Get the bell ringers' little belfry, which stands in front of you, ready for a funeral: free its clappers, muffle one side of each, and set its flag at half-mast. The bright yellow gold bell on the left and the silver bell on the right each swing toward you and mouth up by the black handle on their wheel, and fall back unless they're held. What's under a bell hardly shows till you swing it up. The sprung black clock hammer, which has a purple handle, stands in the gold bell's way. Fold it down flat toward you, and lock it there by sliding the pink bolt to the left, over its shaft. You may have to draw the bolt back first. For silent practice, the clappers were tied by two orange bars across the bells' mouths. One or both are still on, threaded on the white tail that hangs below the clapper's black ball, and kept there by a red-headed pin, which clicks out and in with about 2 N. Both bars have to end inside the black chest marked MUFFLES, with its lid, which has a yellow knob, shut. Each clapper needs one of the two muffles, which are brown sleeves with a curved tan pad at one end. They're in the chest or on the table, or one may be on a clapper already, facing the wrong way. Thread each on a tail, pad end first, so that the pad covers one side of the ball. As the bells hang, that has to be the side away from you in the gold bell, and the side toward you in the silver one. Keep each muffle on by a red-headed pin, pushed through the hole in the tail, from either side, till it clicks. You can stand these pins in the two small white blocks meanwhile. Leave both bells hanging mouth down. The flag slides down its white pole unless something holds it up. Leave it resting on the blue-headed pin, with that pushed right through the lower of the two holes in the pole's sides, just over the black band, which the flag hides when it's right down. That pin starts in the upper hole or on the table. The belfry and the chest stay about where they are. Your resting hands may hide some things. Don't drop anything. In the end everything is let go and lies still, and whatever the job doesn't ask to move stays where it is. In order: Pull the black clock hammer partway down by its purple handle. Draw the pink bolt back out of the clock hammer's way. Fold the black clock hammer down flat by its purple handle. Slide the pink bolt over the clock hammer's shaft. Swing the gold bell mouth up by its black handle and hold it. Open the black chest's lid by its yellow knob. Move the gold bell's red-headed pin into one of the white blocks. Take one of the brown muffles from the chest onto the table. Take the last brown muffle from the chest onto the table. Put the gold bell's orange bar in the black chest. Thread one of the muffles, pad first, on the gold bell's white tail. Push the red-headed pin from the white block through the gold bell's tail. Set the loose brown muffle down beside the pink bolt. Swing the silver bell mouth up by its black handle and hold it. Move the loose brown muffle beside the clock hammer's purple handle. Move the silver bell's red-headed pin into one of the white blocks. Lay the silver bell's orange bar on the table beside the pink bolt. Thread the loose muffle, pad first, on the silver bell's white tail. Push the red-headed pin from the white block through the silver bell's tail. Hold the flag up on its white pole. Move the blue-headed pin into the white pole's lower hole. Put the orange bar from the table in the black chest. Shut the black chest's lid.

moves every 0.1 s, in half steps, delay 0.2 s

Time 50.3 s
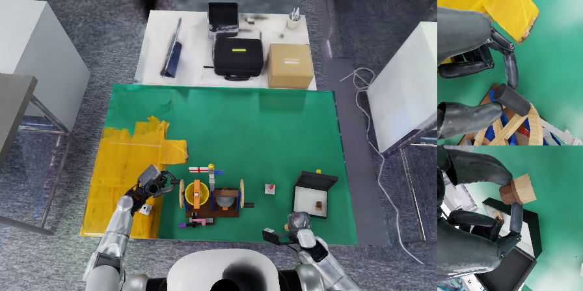C567 R577823297523597500496501600019e613770220 L453797338598520498500491400020e406771253

R503526500
R499532498e471516485
R497530500e464518484
R496528495
R499520498
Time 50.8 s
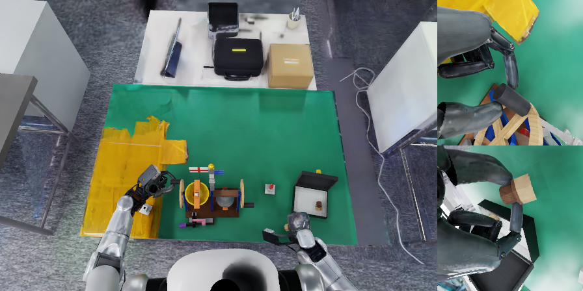C567 R577829297523597500496501600019e611772219 L453797338598520498500491400020e406771253

R500510500
Re484506490
Re485506492
hold
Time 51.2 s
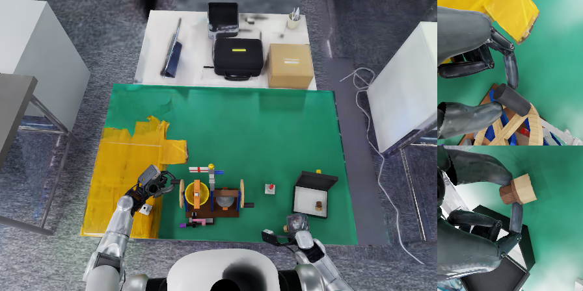C567 R577831297524597500496501600019e608773218 L453797338598520498500491400020e406771253

hold
hold
R500500500500500500522
R500500500500500500522
R500500500500500500514
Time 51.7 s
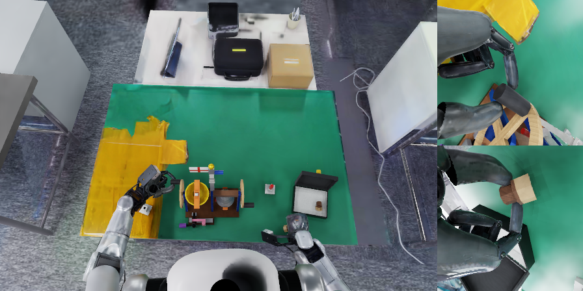C567 R577831297523597500496501600025e607773218 L453797338598520498500491400020e406771253

hold
hold
hold
hold
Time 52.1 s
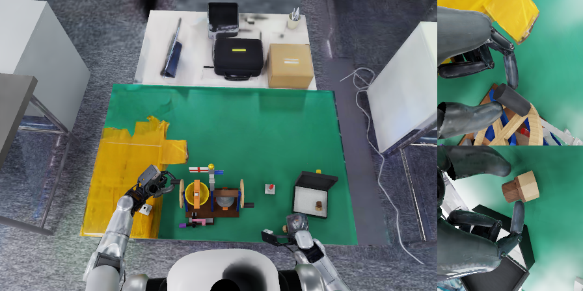C567 R577831297523597500496501600032e607773218 L453797338598520498500491400020e406771253

R496484498
R492470499
R493456504502496499500
R497450505500490497500e491504492
R519462518499464493496e533484519
R534480526496444490500
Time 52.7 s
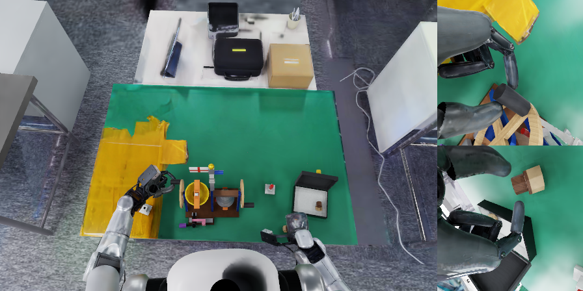C567 R575822297524597501487502599032e612771220 L453797338598520498500491400020e406771253

R569492546500434479500
R582498553501430477500
R597498556500428476500
R603496556499430474500
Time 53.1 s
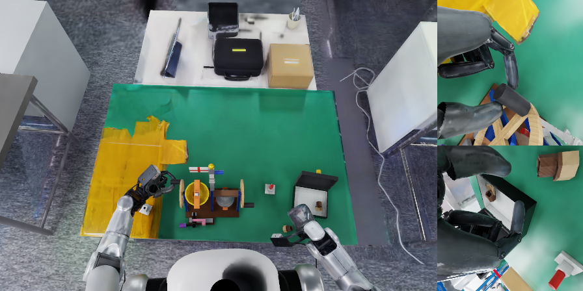C567 R587821305530594514442507581032e623762231 L453797338598520498500491400020e406771253

R594494553502432472500
R582492551503432473500e527444570
R564496545504434475500e514454568
R557494546507436472500
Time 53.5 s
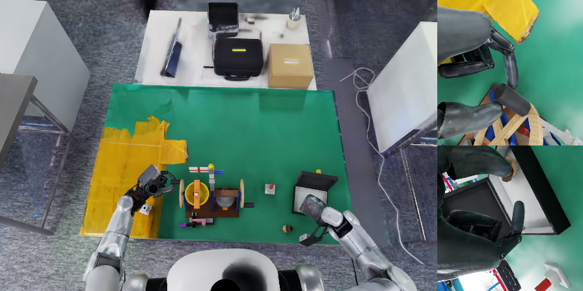C567 R601822313534589529413518547032e631752243 L453797338598520498500491400020e406771253

R533498535504454480500
R518498524504472489500
R509498513502486493500
R505498506
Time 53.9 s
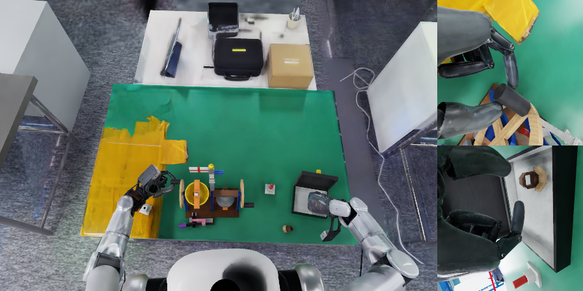C567 R609821319533583545406530515032e631747252 L453797338598520498500491400020e406771253

hold
hold
hold
R504514505503500503500
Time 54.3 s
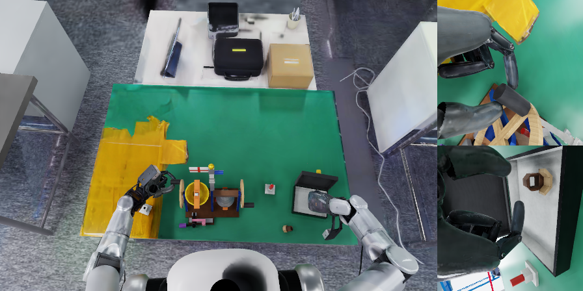C567 R610821320534582546406531514032e631747254 L453797338598520498500491400020e406771253

R506528510505500506500
R504534507
R502534506
R500528506e487500525
R497524505e489496523
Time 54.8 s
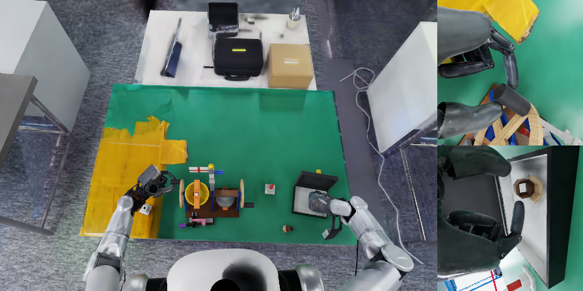C567 R611827322532582547405529515032e629748255 L453797338598520498500491400020e406771253

R500500500
R500500500
R497506500
hold
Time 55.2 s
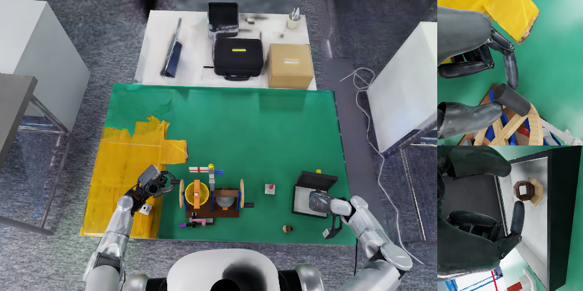C567 R612827322532582547405529515032e629748256 L453797338598520498500491400020e406771253

hold
hold
R490502501
R481504503
R474504504
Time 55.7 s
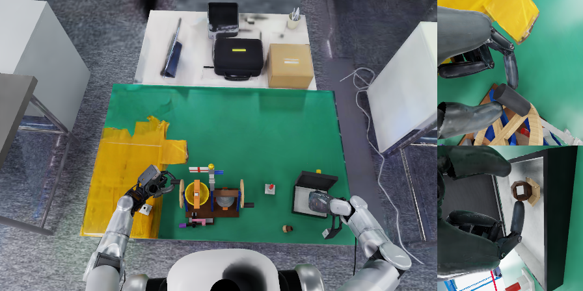C567 R611827322532582547405529515032e628749257 L453797338598520498500491400020e406771253

R473506505
R473506505e497488518
R473506505e497486521
R480502507
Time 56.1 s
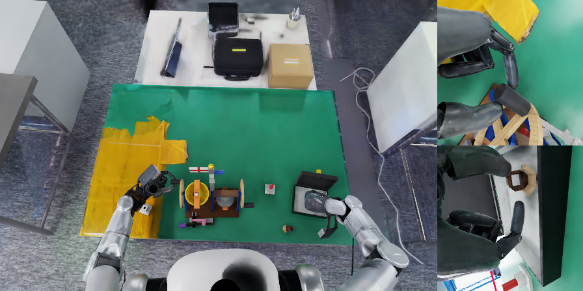C567 R605829322532583547405528515032e627749258 L453797338598520498500491400020e406771253

R478502506
R489494502
R501486502
R508488501e510482505
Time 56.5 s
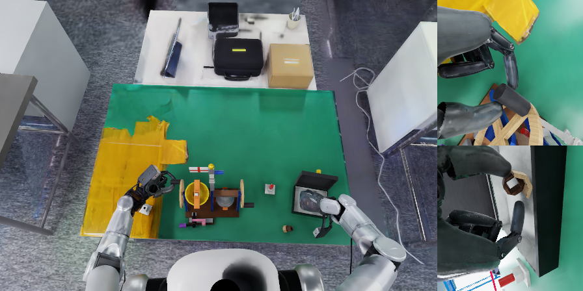C567 R602829323532582547405528514032e627747261 L453797338598520498500491400020e406771253

R504494502e505486506
R503498503
hold
hold
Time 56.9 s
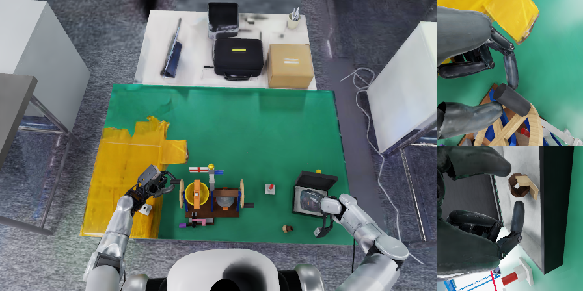C567 R603827324532582547405528514032e628746261 L453797338598520498500491400020e406771253

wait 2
R500500500505508509507
R503500500510516518507
R510500496511524525500
R511500498514528528500
R510508496511522522500
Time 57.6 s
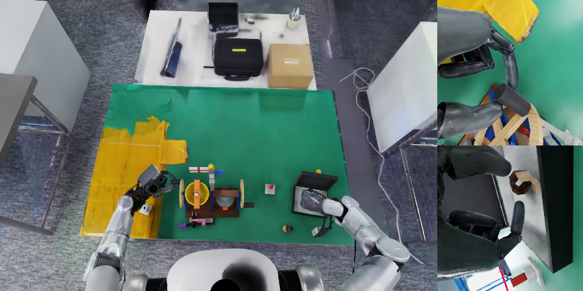C567 R603827324526583550405512528033e628747258 L453797338598520498500491400020e406771253

R509514495506516516500
R505518496502510509500
R500520497
R499512498
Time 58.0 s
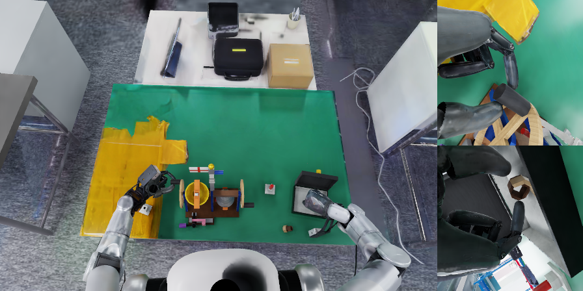C567 R604829324523583551408502538033e629749256 L453797337598520498500491400020e406771253

R500504500
R500500500500500500465
R500500500500500500465
R500500500500500500484
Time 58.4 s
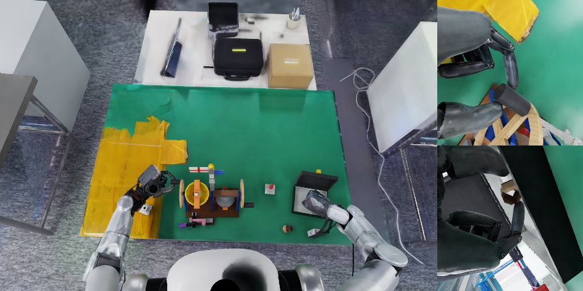C567 R604830324523583551408502539020e628750256 L453797337598520498500491400020e406771253

R500500500500500500484
R500500500500500500484
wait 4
R499482498
R497464500
R496452498498504504490
R489448496497508508490
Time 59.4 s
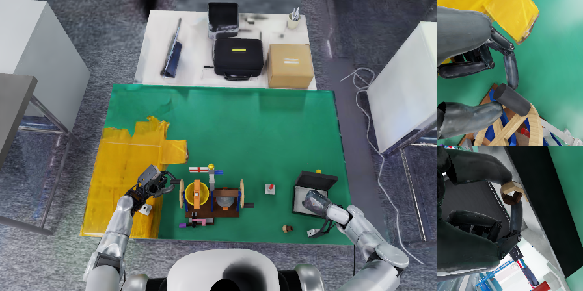C567 R603827323523583551408502538019e629748255 L453797337598520498500491400020e406771253

R458464486489522523490
R432480477479536537490
R411498466474542547490
R403504463471548552490
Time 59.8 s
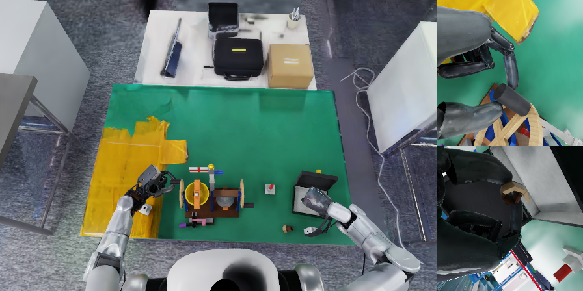C567 R593820321513592537419488558019e632746251 L453797337598520498500491400020e406771253

R396510458470550553490
R398508459470548553490
R396510458468548555490
R396508458470550553490e463558461
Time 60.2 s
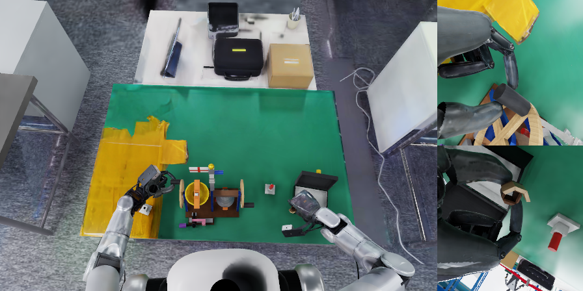C567 R575820314489598519449478583019e629752247 L453797337598520498500491400020e406771253

R395508456471550555490e455564455
R395508456469550556490
R421518468476536540490
R446526478486522526490
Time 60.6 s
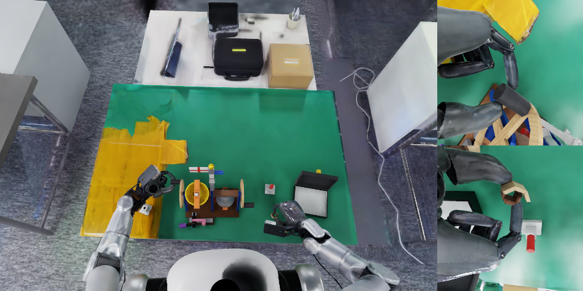C567 R555822307456589509492486599019e622762241 L453797337598520498500491400020e406771253

R478518490492512512490
R492506494
hold
hold
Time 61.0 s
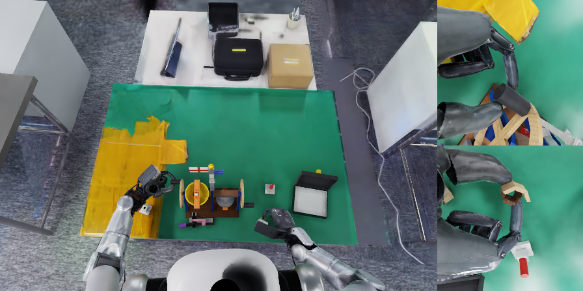C567 R548825304447584508503493600019e616768237 L453797337598520498500491400020e406771253

hold
R500512500
R500524500
R497528500500502500490
R497526500
R496520498
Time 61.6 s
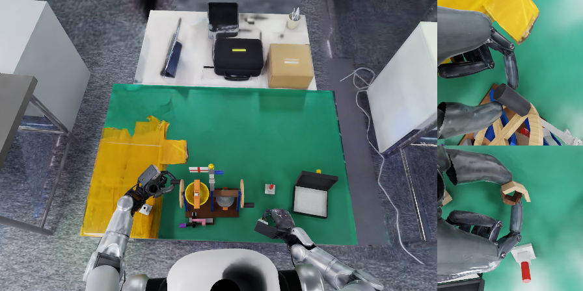C567 R549829304447585508504493600019e614769237 L453797337598520498500491400020e406771253

R497516497
R497508500
hold
hold
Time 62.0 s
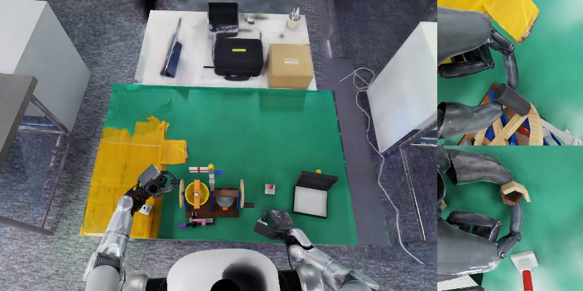C567 R548832304447585508504493600019e612771237 L453797337598520498500491400020e406771253

hold
R499500498498500501519
R499500498498500501519
R499500498500500500516
hold
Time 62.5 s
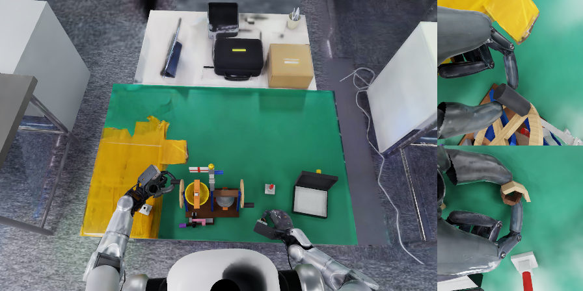C567 R548832304447584508504494600029e612771237 L453797337598520498500491400020e406771253

hold
hold
hold
R509486498
